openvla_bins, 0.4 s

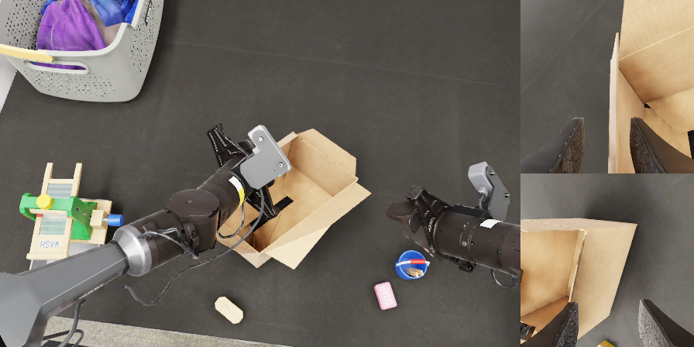R 211 68 672, -48 -11 87, 62 66 42, 40. L 2 -30 747, 37 -39 84, 56 82 14, 30. Camera 854, 0 -36 -93

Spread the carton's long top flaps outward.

106 113 137 109 109 145 102 128 128 128 127 128 128 0
